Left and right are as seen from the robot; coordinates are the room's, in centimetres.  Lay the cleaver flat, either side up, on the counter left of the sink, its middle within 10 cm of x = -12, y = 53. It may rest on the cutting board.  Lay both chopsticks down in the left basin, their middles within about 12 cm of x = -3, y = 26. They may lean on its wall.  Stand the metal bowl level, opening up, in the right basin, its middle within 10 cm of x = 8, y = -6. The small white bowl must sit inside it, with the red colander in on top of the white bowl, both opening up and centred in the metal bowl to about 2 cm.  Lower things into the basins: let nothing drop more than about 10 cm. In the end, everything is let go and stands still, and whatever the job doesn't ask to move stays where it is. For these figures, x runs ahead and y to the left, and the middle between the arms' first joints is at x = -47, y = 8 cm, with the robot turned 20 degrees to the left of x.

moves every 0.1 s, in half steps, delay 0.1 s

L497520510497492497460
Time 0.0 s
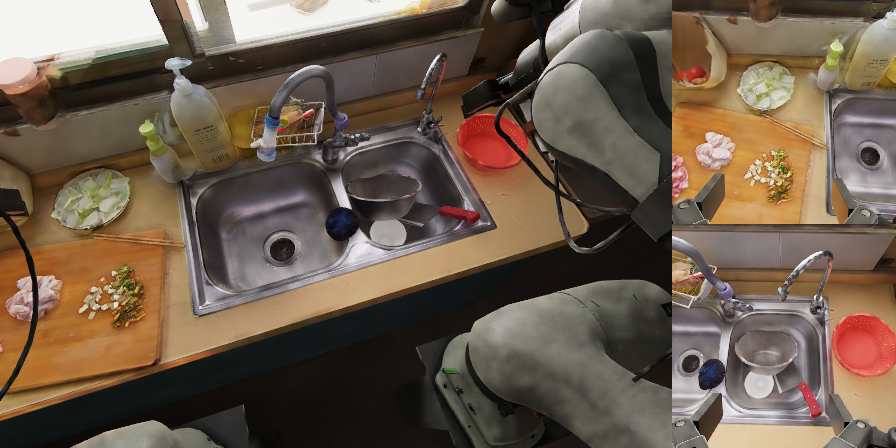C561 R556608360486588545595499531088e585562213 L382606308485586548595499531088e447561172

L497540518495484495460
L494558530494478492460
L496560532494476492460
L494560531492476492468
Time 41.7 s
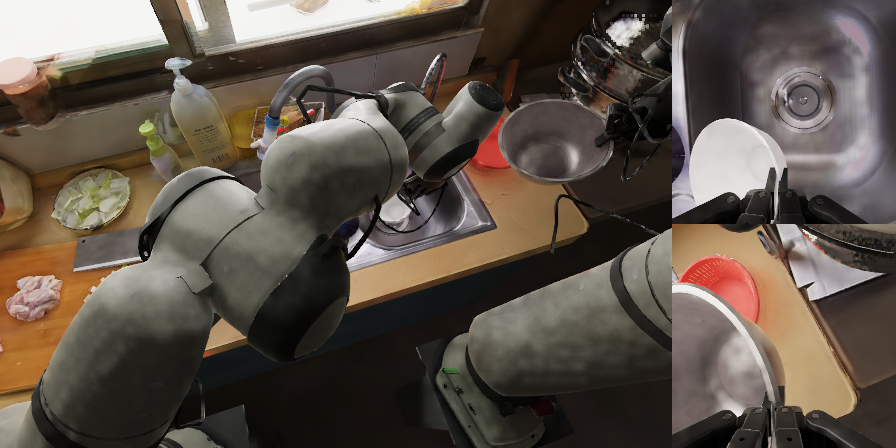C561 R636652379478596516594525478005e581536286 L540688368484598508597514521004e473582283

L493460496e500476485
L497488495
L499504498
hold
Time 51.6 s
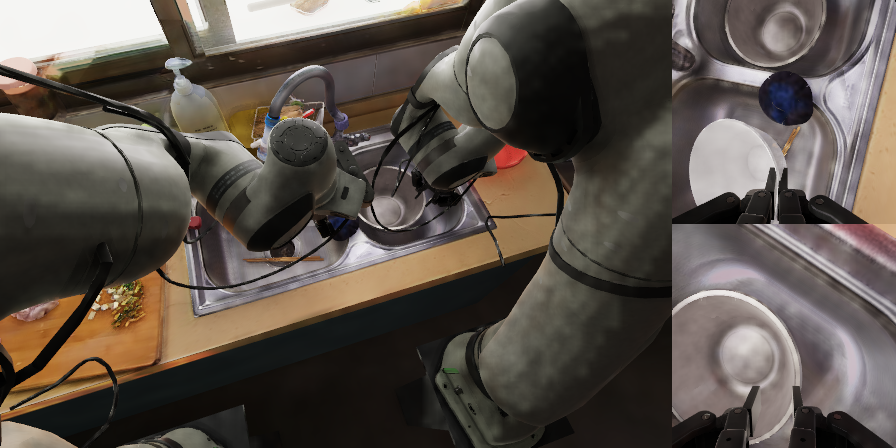C561 R553705378486598514578520441030e550547311 L486671344503597524545520413004e436538249

R516432494503482505500
R520436493503476505500 L522502512500502500496
R523440491505468505500 L543504524500506500496
R531440492506468508500 L558506532500506500495
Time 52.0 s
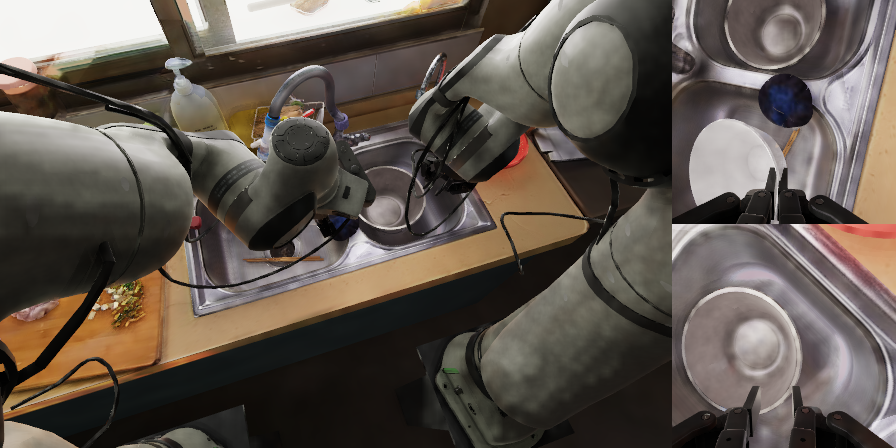C561 R557690377481597514588523459030e562539297 L490671346504597524543520412004e437539251

R539438494506470510500 L554508531499506502496
R532456496505480505500 L536502522
R534460496505488505510 L532502521500504500496
R541462494505490505510 L532504521
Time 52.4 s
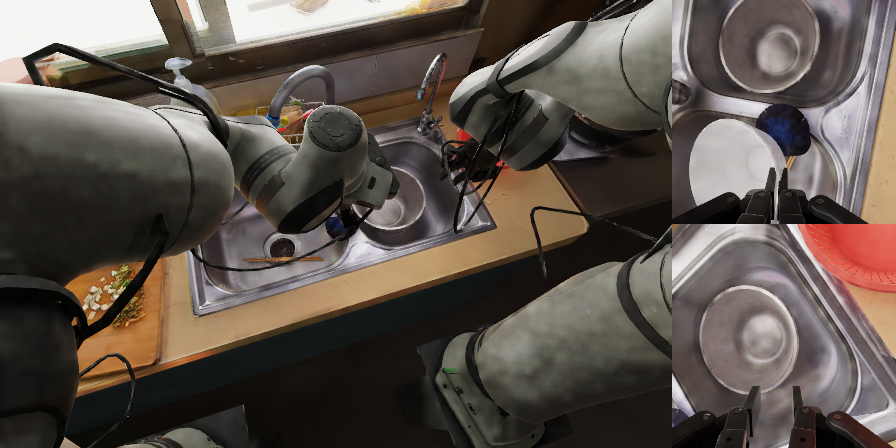C561 R563681376474595514592529474031e572536286 L498672350504597524540520411004e441541257

R555450494506492510508 L539506525500504500496
R536464497504496507500 L527504515
R532476502503498505500 L534502519500504500496
R542478507503500505500 L545504526502506501496
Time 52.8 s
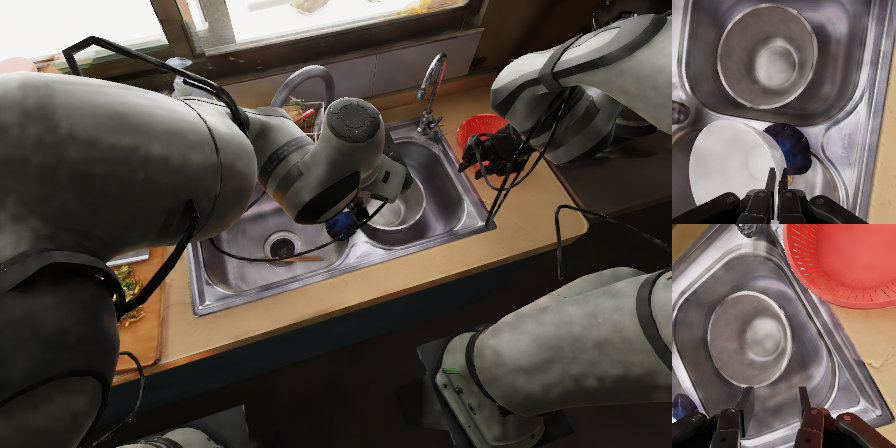C561 R572673376469594516592534479041e579535277 L504672354505597524538520410004e444544262

R564470515504502507500 L563510537502508501496
R564472517504500507500 L563514537499506502496
R553484526 L556514537500506500496
R554490532501500502500 L555516537500508500496
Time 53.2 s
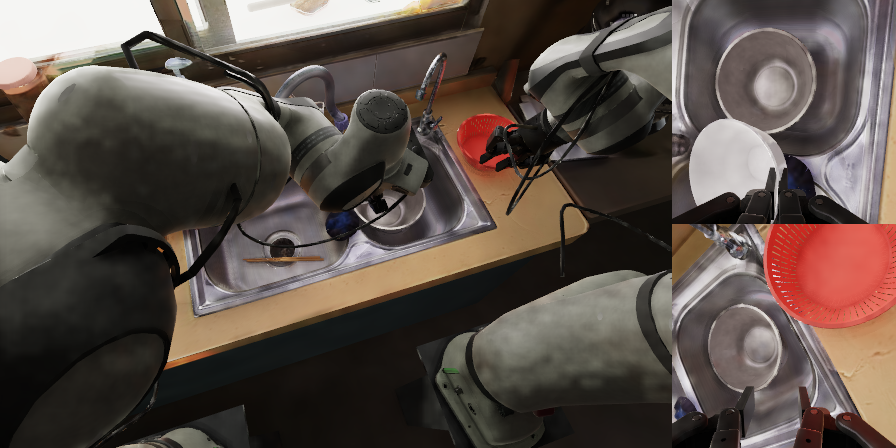C561 R586668379465592519590538479041e580535278 L517674361506597524533521408004e449549268

R556494539 L553528536500506500496
R554494539 L548534537501506502496
R551498542 L544540538
R550500546 L539544535502504501496
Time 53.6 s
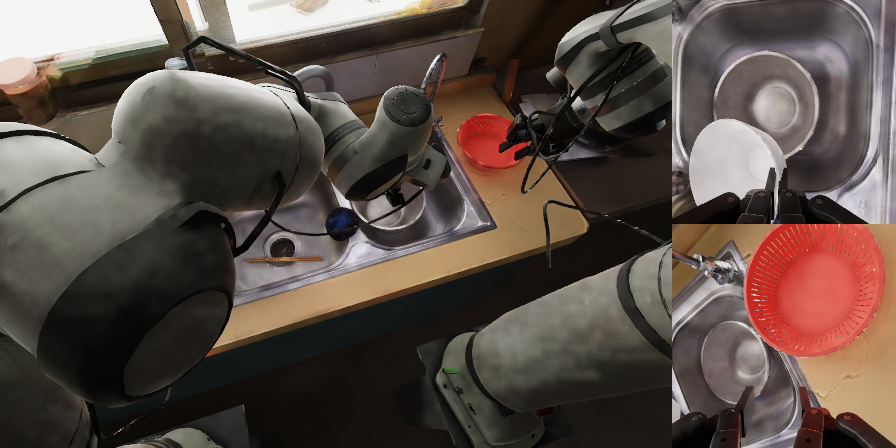C561 R597667387465591520590539479041e577537289 L527680367507597524528521406004e455557276

R552502545 L530550535
R552500545 L524556533502504501496
R551498544 L519560532
R550498546 L517562529
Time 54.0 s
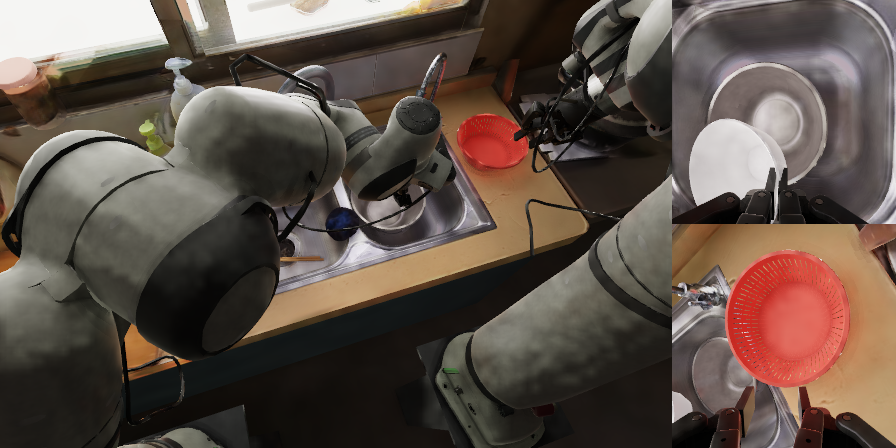C561 R608667396465591520590539479041e573541302 L532691373507597524525522406004e460567282

R551504544 L511562528502502499496
R549506542 L510558525
R530504526 L506536516
R523510516 L506528516
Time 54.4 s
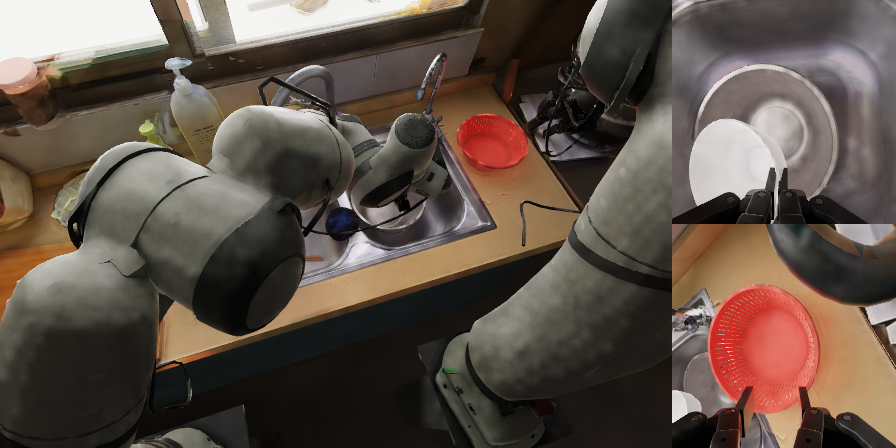C561 R617668402465591519590539479041e573545312 L534702376508597525524522406004e463575287

R522516512 L507528514
R529522516 L505538514
R525518515 L505534514
R514514510 L505520514
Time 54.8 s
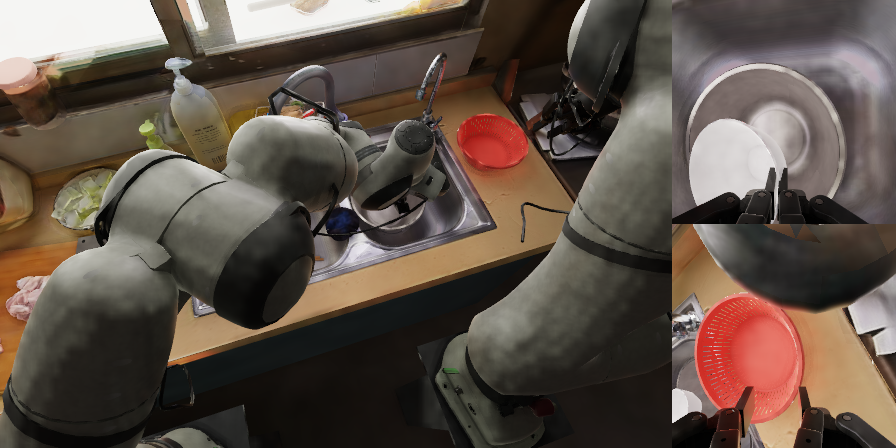C561 R622671404464591519590539479041e574549318 L535709379508597525524522406004e465581289

R510512503 L504514509
R508514502 L502516507
R509512504 L502516507500502500496
R509514504 L502516509
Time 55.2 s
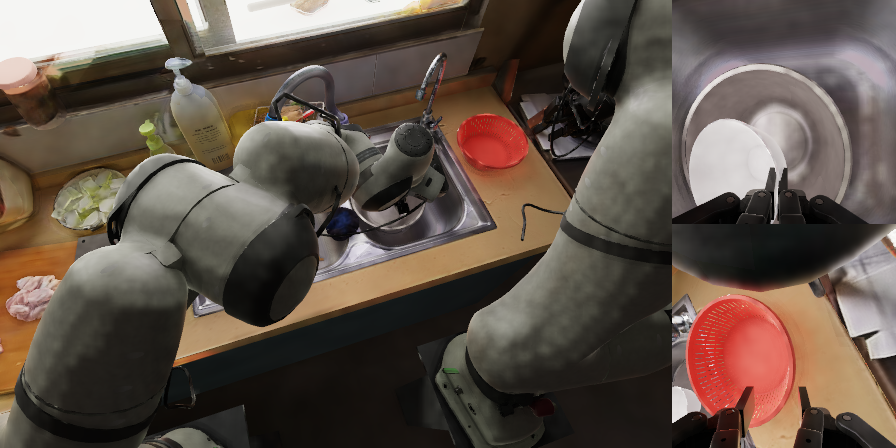C561 R624674404464591519589540479041e575550320 L535711380508597525524522406004e466584290

R510514503 L502516509
R505510503 L500512506
R503504505 L501506504
R501500504
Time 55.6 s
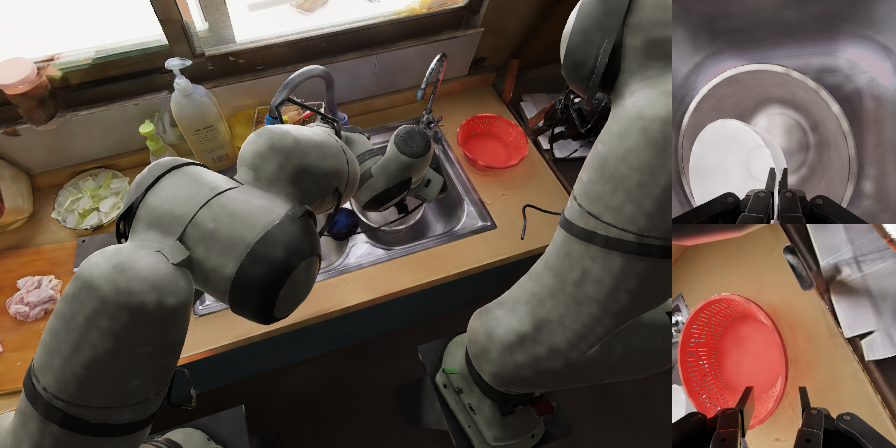C561 R625676404464591519589540479041e575552322 L535713381508597525523522405004e466586291

R501500504
R501500504
R501500504
R501500504
hold
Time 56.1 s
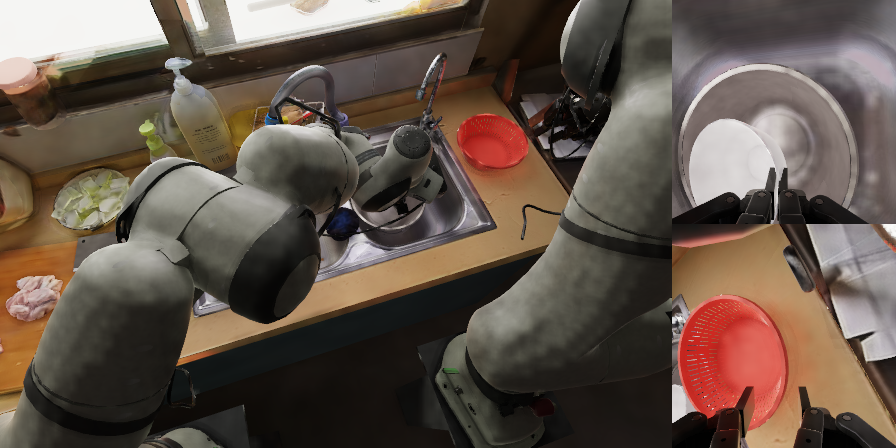C561 R625676404464591519589540479041e575552321 L535713381508596525524522405004e466586291

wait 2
R497498495
R492496490
R488494484
R484490481
R487490480
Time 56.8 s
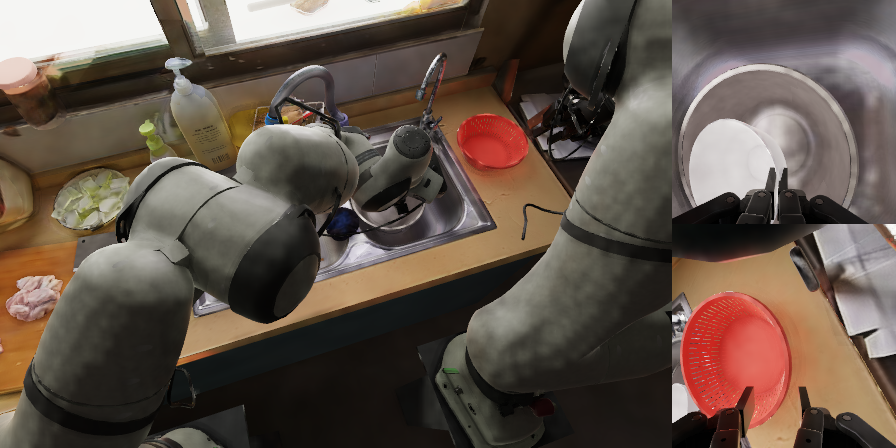C561 R623675403464591520589540480041e575550319 L535713381508596525524522405004e466586291

R488490482
R488490482
R488490482
R486492482500506500500
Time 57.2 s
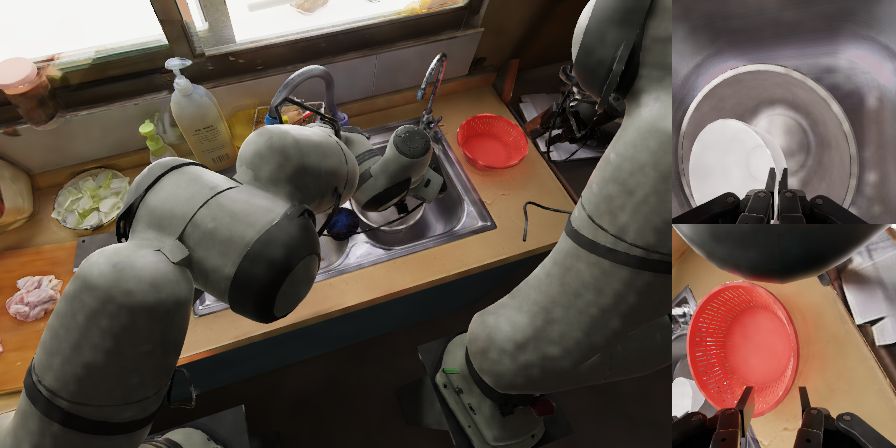C561 R621674400464591520589540480041e574548316 L535713381508596525524522405004e466586291

R483494479500510500500
R476496471500522500500
R473494468500532500500
R473500470500536500500
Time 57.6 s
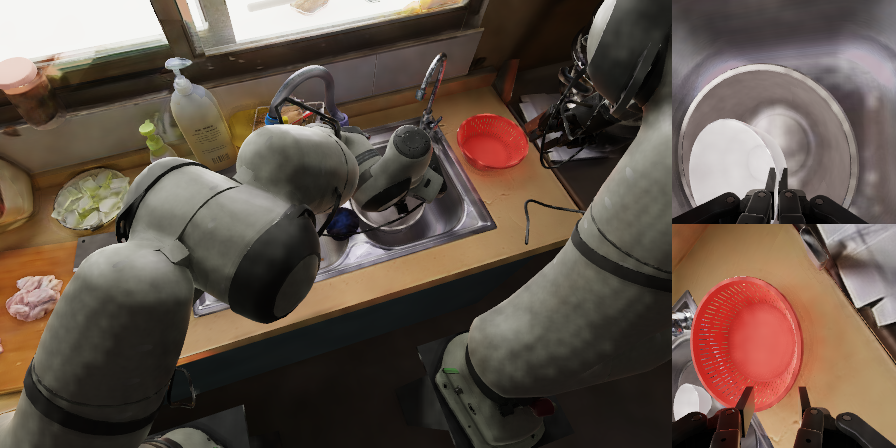C561 R618673396467591524586540468041e574544310 L535713381508596525524522405004e466586291

R477504477500536500500
R483510485500536500500
R485512486500538500500
R487512486500538500500
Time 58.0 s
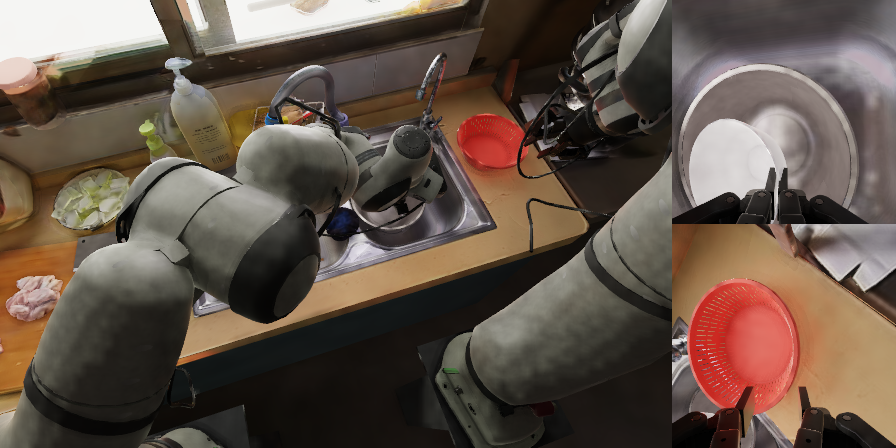C561 R615674392476591533572540443041e574540301 L535713381508596525524522405004e466586291

R487512488500534500500
R487506493502520501500
R489506493501518502500
R492506492501526502500
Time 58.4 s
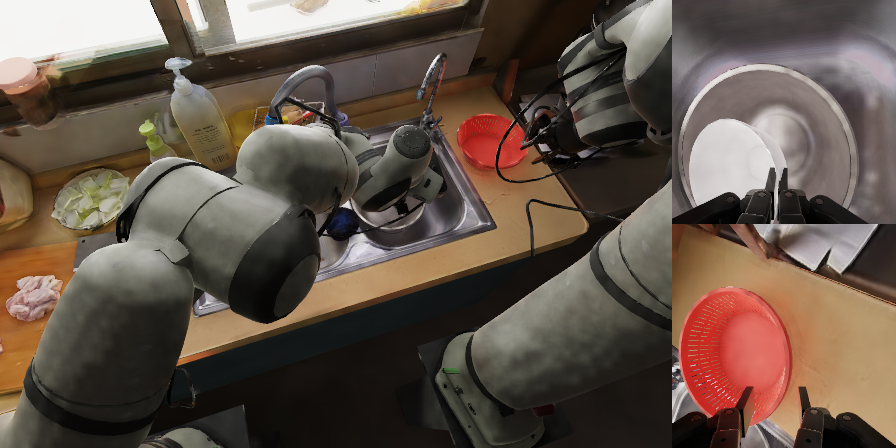C561 R613676391482591537561540431041e573539299 L535713381508596525524522405004e466586291

R490508489500524500500
R486508490500522500500
R489506493499524502500
R491504494500516500500
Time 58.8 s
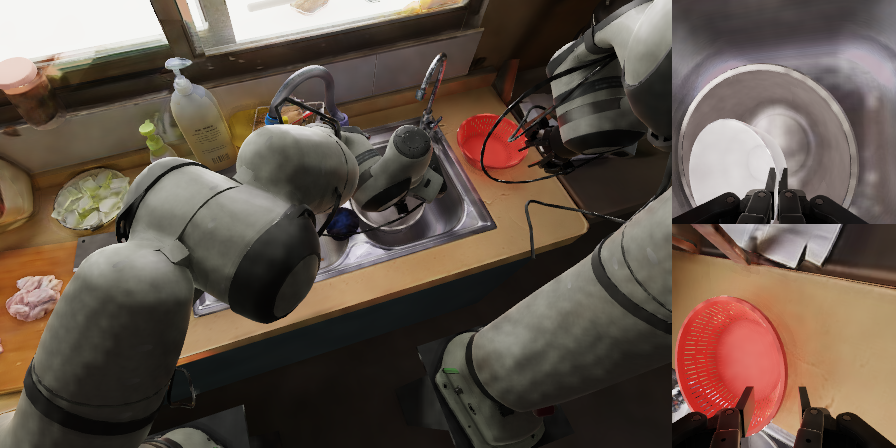C561 R612678390489591540547540422041e572539298 L535713381508596525524522405004e466586291

R491502496
R494498498
R499498496
R497498497
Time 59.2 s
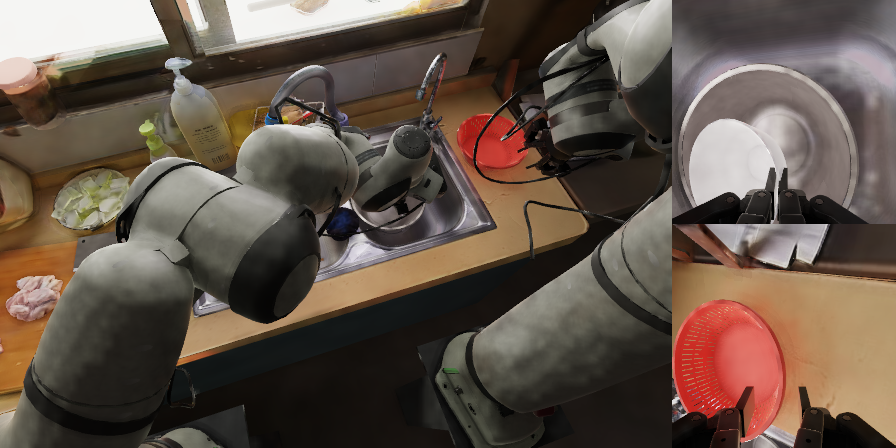C561 R612678390491591540544540419041e572539298 L535713381508596525524522405004e466586291

R497500497
R497500497
R497500497
R497500497
R497500497
R497500497
R497500497
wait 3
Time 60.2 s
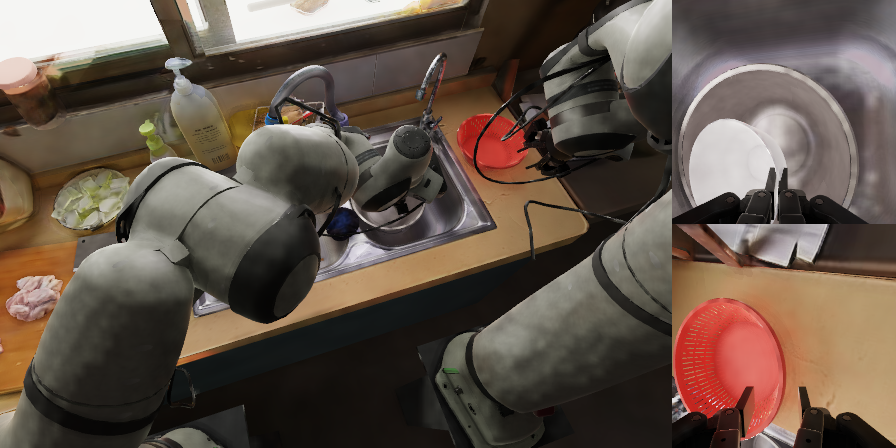C561 R612678389491591540544540419041e572538298 L535713381508596525524522405004e466586292

hold
L501524502
L503548505
L505566505
L504562507
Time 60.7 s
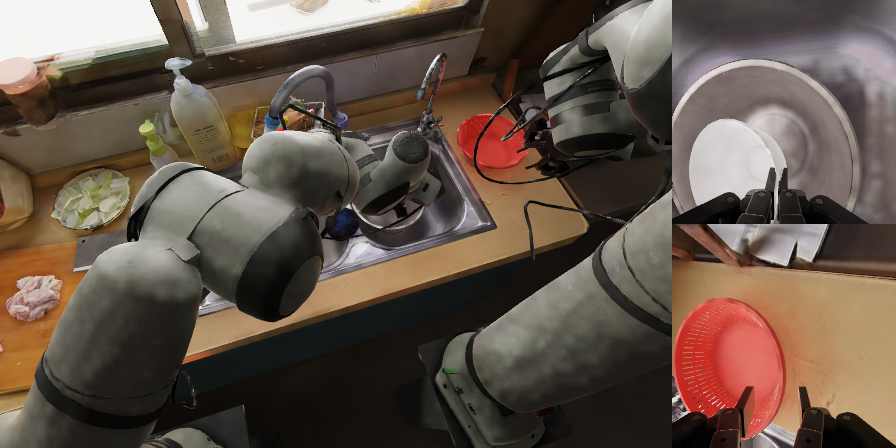C561 R611678389491591540544540419041e571539299 L536722381508597524524522405004e467592293

R499524510 L502542507
R499548520500498500500 L502532507
R499560527 L501528504
R499552527 L501528502
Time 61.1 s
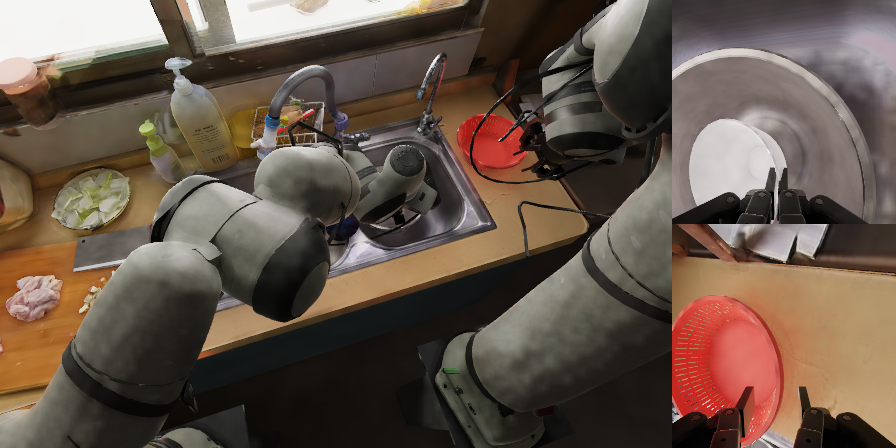C561 R611686392490591539544539420041e569542306 L536730382508597524524522405004e468599295

R498538522 L501516502
R499538520 L501502502
R498528514500500500460 L498498501501500502523
R500512508500500500460 L498500499501500502523
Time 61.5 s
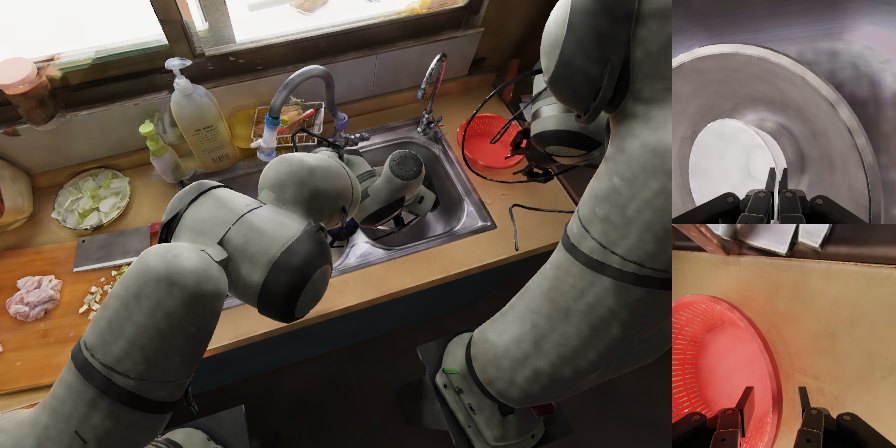C561 R610693395490591540545540420038e566547315 L536732382508597525524522405005e469601295

R502498501500500500463 L500498500502500501523
R502498499500500500472 L498500499500500500514
R499502498500500500481 L496500501500500500505
R498502499500500500490
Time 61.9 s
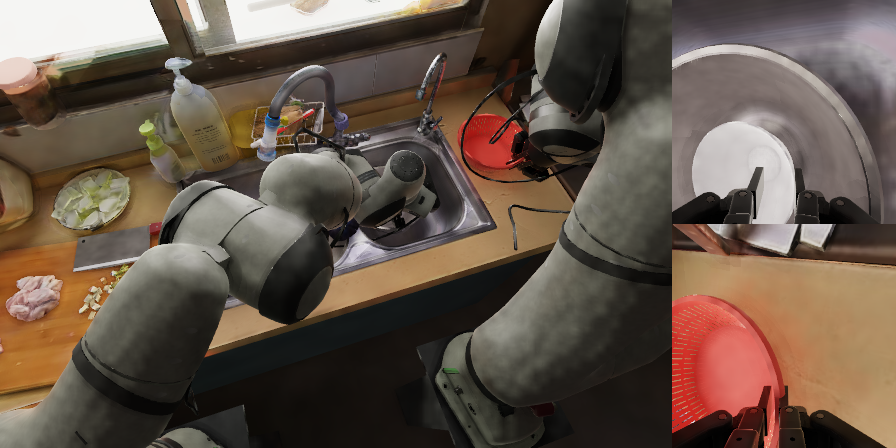C561 R610692396490591540545540420004e565547316 L536732382508596525524523406028e469601295

R501504498
R501506498
R501506498
R501506498
R501506498
R501506498
R501506498
R499472498 L498464491
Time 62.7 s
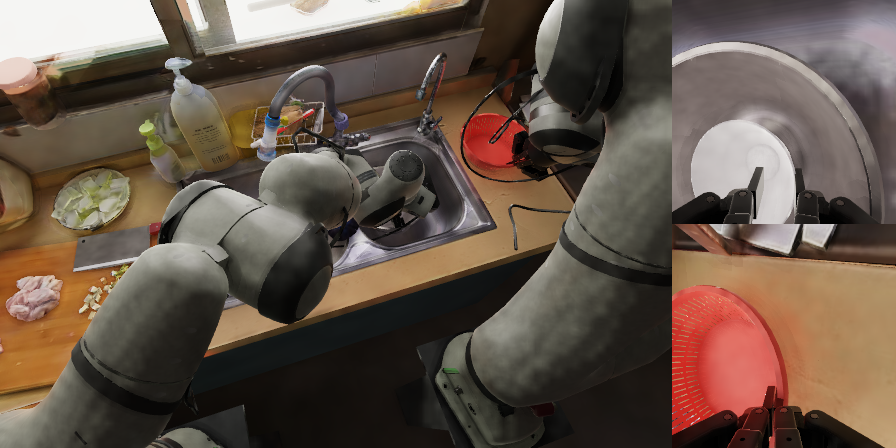C561 R610692396490591540545541420003e566547315 L536732382508596525524523405028e468600294

R499440498 L496430483
R494412498 L493404478
R494408498 L492410475
R497426495 L494420476
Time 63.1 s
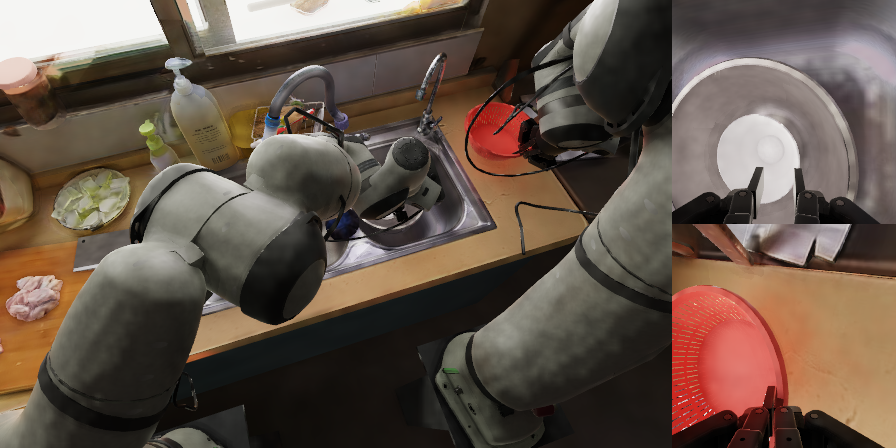C561 R610680396490591540545540420003e569541305 L536717379508596526523523406028e467588291

R497436497 L493418478
R497466497 L496438484
R499488498 L497468489
L500494494
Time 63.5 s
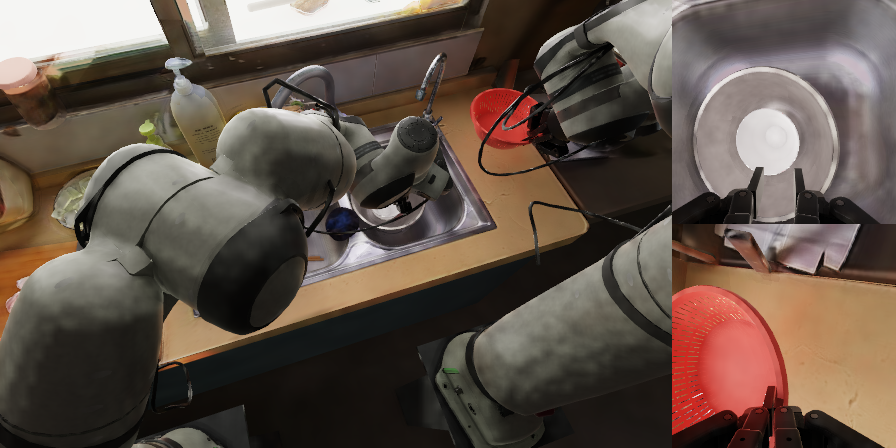C561 R609671395490591540545540420003e574537293 L535702376508596525523523406028e463575287

R501498504 L501492496
R501496504 L501484498
L499484496
L499488496
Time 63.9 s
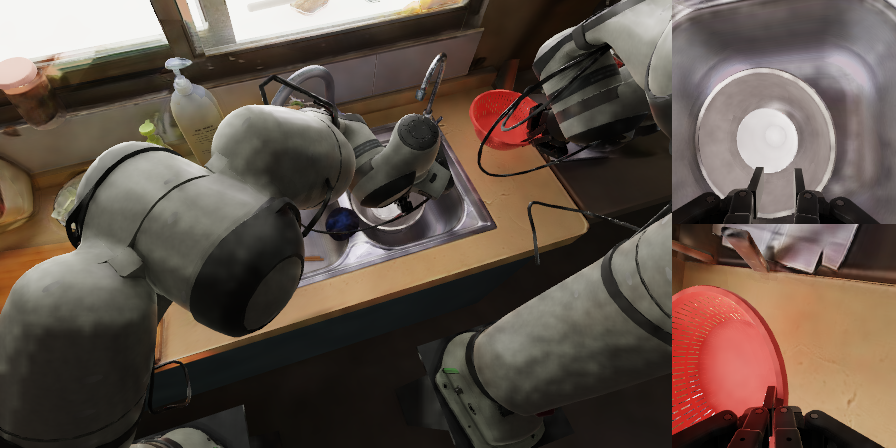C561 R609671395490591540545540420003e573537293 L535700375508596526524523406028e463574286

L499490496
L499494498
hold
hold
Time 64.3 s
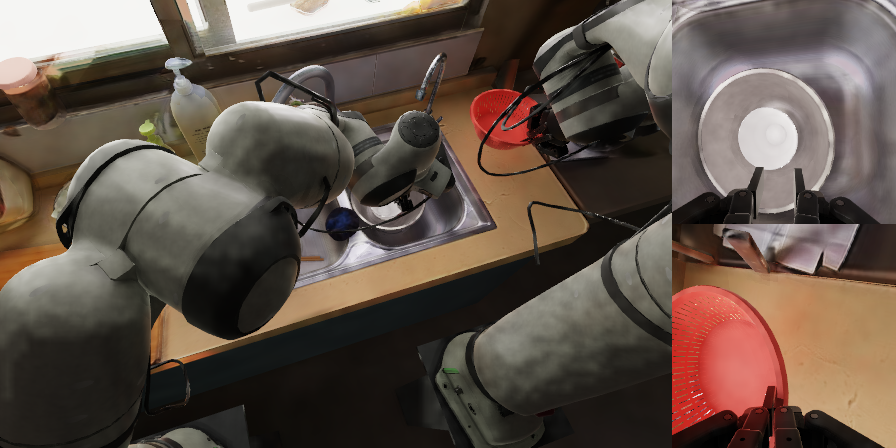C561 R610670395490591540545540420003e573537293 L534698375508596525524523406028e462572286

hold
hold
hold
hold
hold
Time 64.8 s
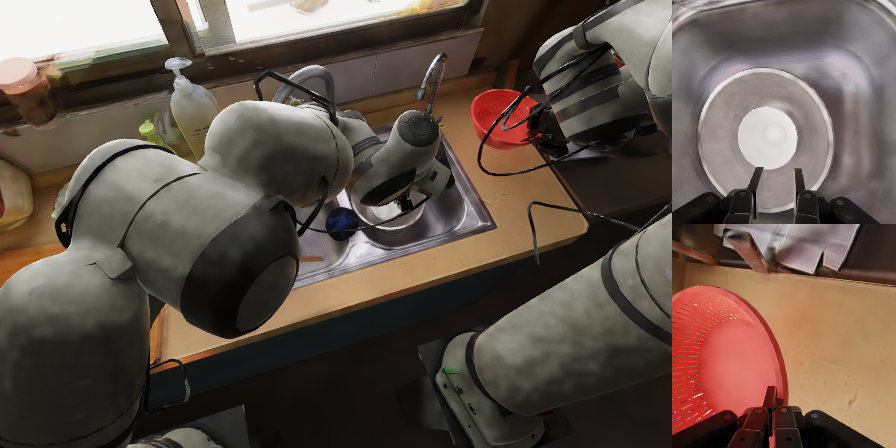C561 R610670395490591540545540420003e573537293 L534698375508596525524523405028e462571285

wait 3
R481502493498490499497 L488480484
R465504485498480499497 L473458468
R457504481498478499497 L462444457
R461502482501478498497 L462446457
R457502483501476498497 L465456458
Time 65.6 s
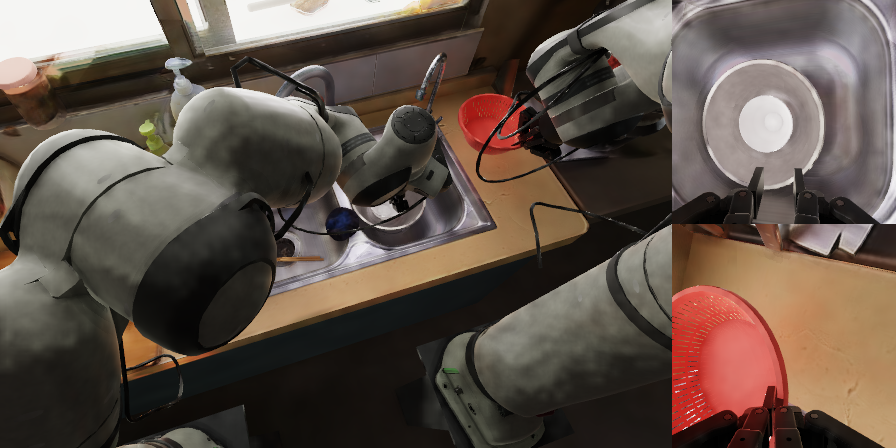C561 R603671393486591538555539426003e574537290 L529690369508597525523523405028e458564281

R453504482498476499497 L465454458
R474502487498486499497 L476468473
R476502488498486499497 L474470475500496500500
R467504483501480498497 L467470469499492498500
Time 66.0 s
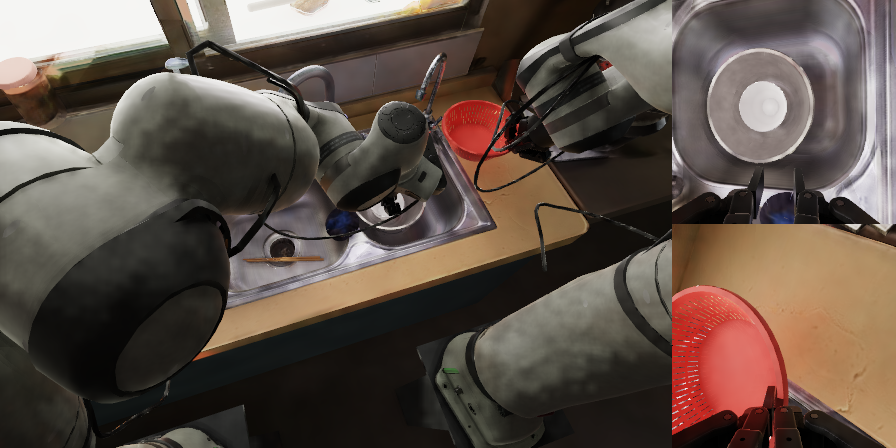C561 R596672390481592535566538435003e575536287 L524681363508596525524523406028e452554273

R454504480498476499497 L453452457499490498500
R474502487500486500497 L468464471
R467504485498480499497 L470478472498492499540
R448508478499470498497 L465480468497488497540
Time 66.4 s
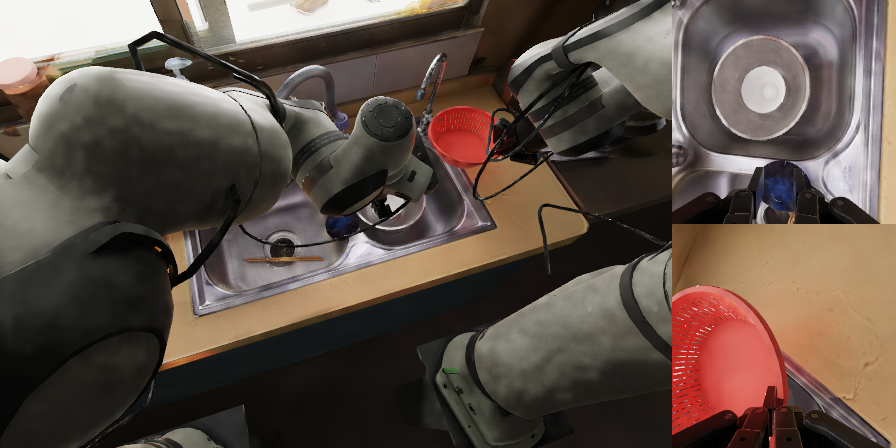C561 R588672387477592532575537445003e576536285 L517674357507597525529522407029e447547266

R430512474499466498497 L446466461497484497540
R436516477499468498497 L444460461499482498540
R441524479499472498497 L447472464497480497540
R440528483499474498497 L449476464497478495531
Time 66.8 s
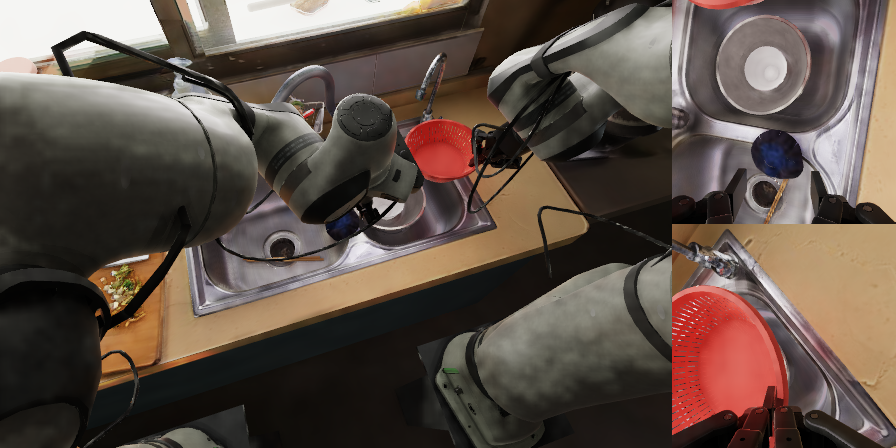C561 R573676382471593524587536467003e574536286 L506668349506597524542519411065e441541256

R443540487501480498497 L443476467497476495522
R448546493501486498497 L443476465497476497513
R459554500500492500497 L445480465495474497500
R462558505 L442480468495474495500
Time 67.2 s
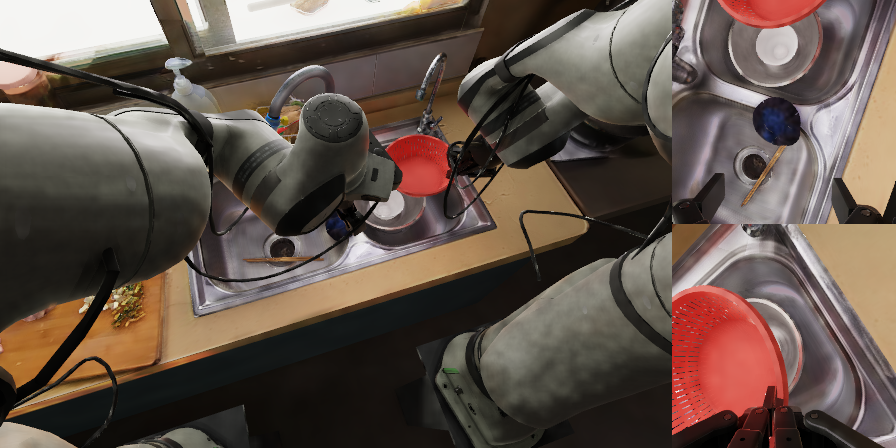C561 R563683380469593521591535477003e568537292 L496663344504597522556516419088e436537247

R469562508 L442480468497474495500
R468564510500504500497 L441480466497472495500
R470564511500506500497 L445478465495472495500
R470566511501506502497 L443478467495474495500
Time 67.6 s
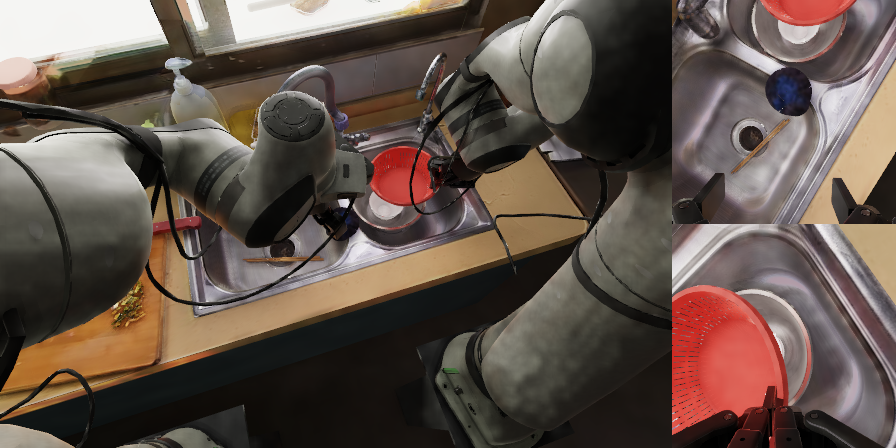C561 R556698381470593521590535475003e555543306 L483659336503598520574511433088e431535235

R477566510501506502497 L442480468497474495500
R480568511501508502497 L443480467497474495500
R485564511501508502497 L445480465495474495500
R487560509501506502497 L443480467495474497500
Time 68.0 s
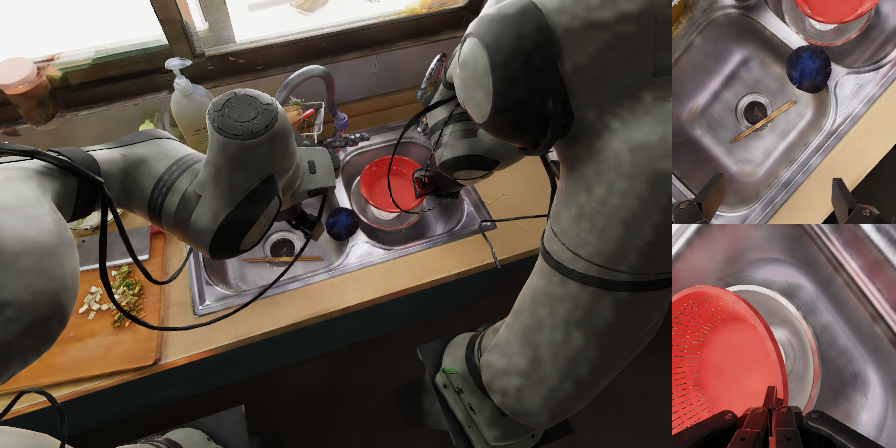C561 R552709382470593523589536471003e548551316 L472655331503598518584507447088e426534226

R496546507 L444480467497474497500
R497534503 L450482470497476495500
R498520499 L468488479497484495500
R498510499500502500528 L473492483497488497500
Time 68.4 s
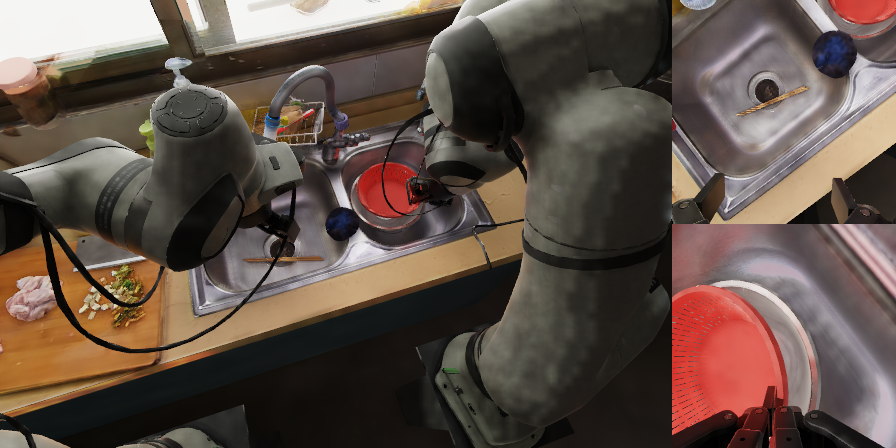C561 R551718383470592524588537470003e543557323 L461651325503599516592504462088e422535215

R499504502500502500528 L477494484499488498500
R498504499498500499526 L473490483499488498500
R499504498498500499517 L477492484499490498500
R501504498498500499508 L484496490499492498500
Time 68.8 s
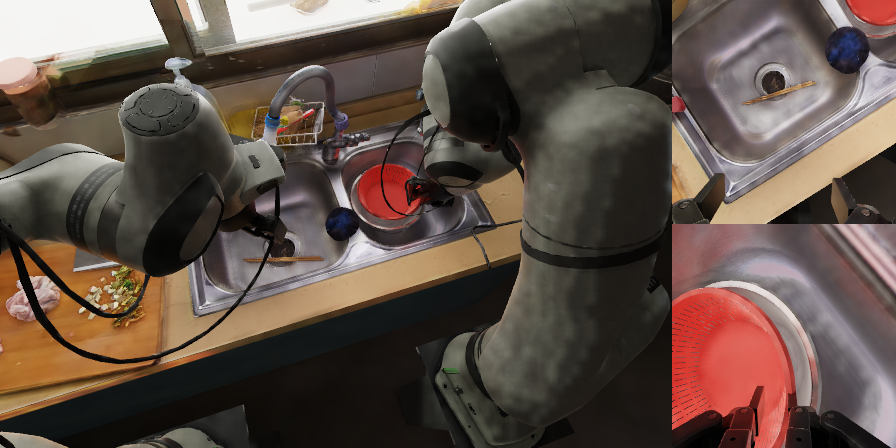C561 R551719384470592524588537469027e543558324 L456649322502599514595502470088e420536210

L493498494
L492498492501496498500
L490496491499494498500
L486496490499492498500
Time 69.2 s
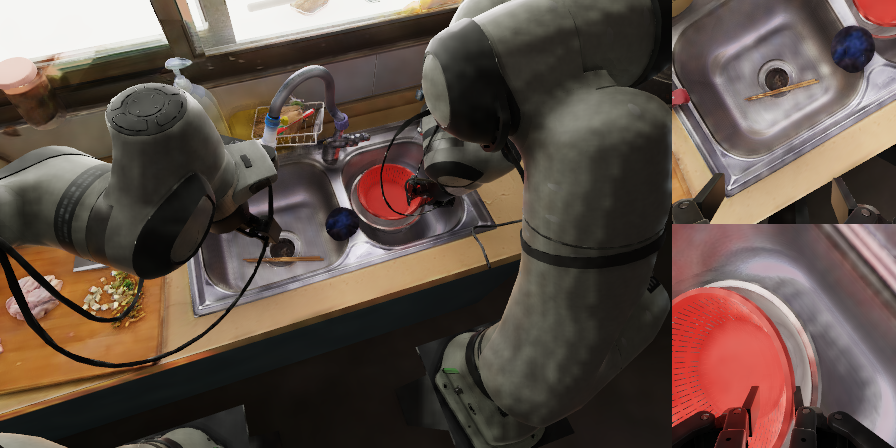C561 R551719384470592524588536469031e543558324 L454649321503599514596501473088e419536208

L488496491499494498500
L492498492501496498500
L495498495e505502489
Le506502491
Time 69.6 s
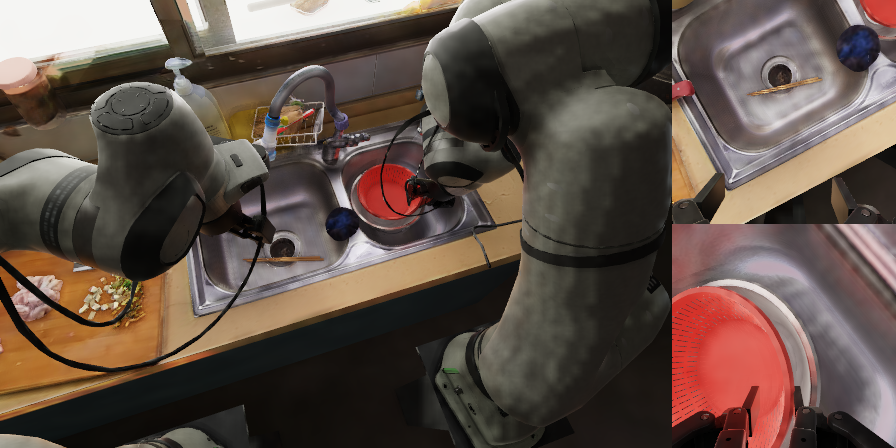C561 R551719384470592524588536469031e543558324 L452648320503599513597500477088e419537206

hold
hold
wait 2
R505474497499500496500
R512448493496502491500
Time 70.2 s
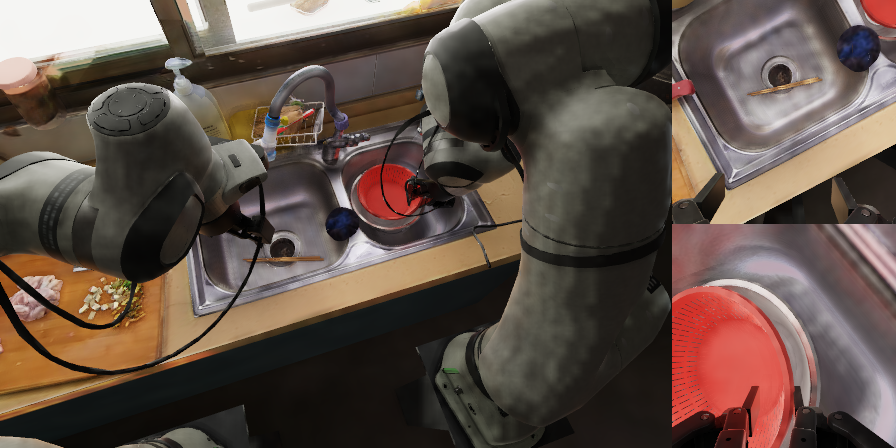C561 R551719383471593523588536469031e544557322 L452648320503599514597500477088e420537205

R516410488496500493500
R519394482
R527392482498496499540
R529394483497494497540
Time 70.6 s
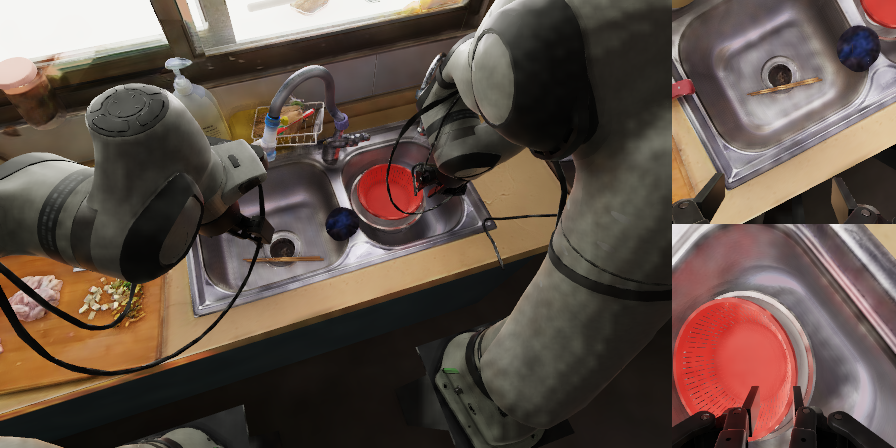C561 R556698382474594522590531469033e554545308 L452648320503599514597500477088e420537205

R525396482493490494540
R527396482491488494540
R531398483491488494538e600472385
R534396482491488494529e589482387
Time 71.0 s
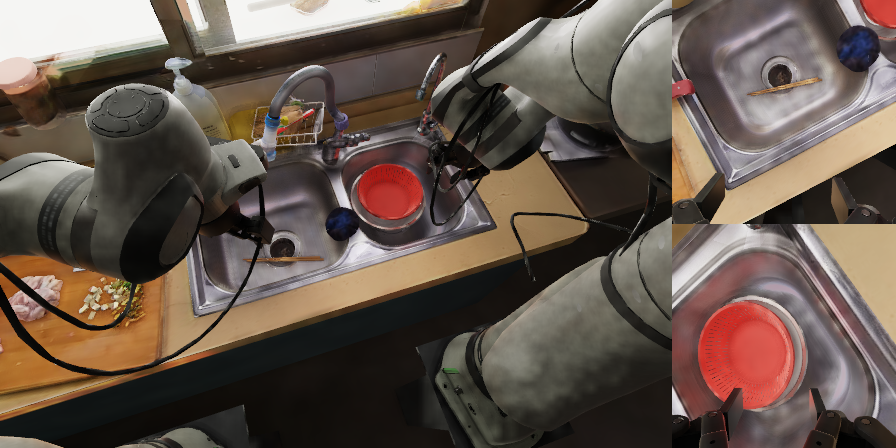C561 R560683381476596518592528474064e567537291 L452648320503599514597500477088e420537205

R525430484493492496520e558492420
R514468487495498497512e525498459
R498504493
R492510498
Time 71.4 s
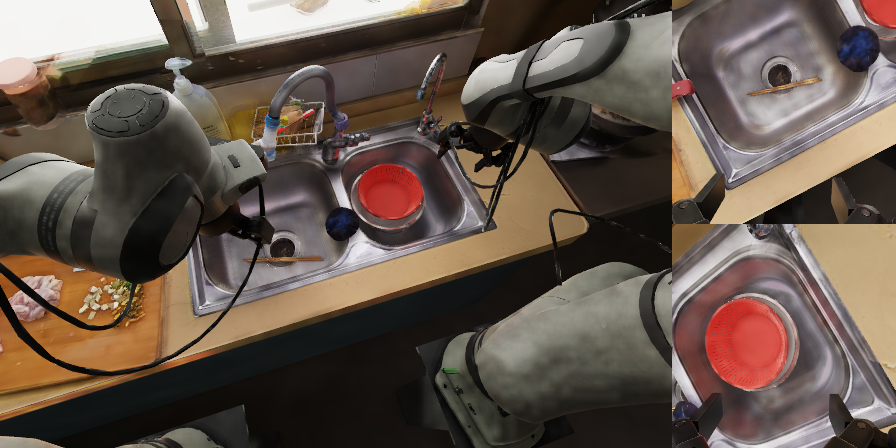C561 R564671379478597513594525477089e577535278 L452648320503599514597500477088e420537205

hold
hold
hold
hold
